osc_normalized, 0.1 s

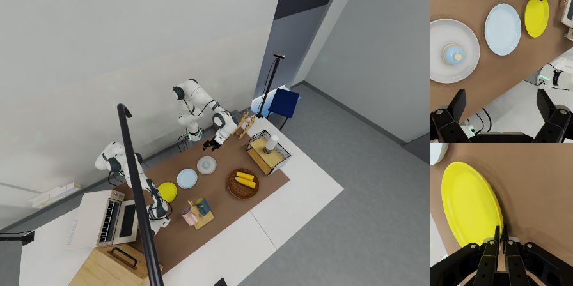R 549 -174 4, -57 27 -77, 72 -30 -63, 7. L 446 323 282, -13 -62 -78, -16 -76 63, 88. Camera 972 78 1283, -46 28 -84, 54 84 -2

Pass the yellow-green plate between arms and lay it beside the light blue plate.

[0.002, 0.000, -0.006, 0.003, 0.003, -0.002, 0.99, 0.000, 0.000, 0.000, 0.000, 0.000, 0.000, -1.00]
